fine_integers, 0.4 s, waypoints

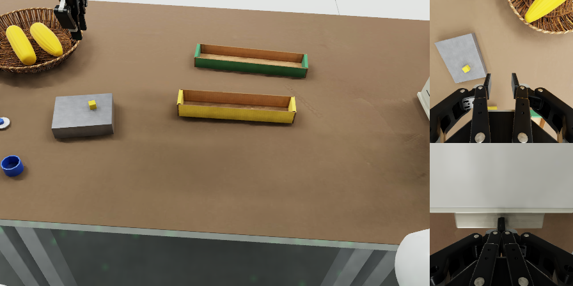R 429 -538 195, -2 0 -100, -100 -5 2, 0. L 558 284 171, 0 -1 -100, 100 -5 0, 35. Camera -246 -17 721, 66 -1 -75, 3 -100 4
42884,-53813,19533,22642,-21563,-143,1,55778,28360,17106,22751,21573,-55,3525

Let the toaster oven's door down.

43213,-52862,18206,22464,-21555,395,17,55859,28491,17104,22879,21539,32,3566
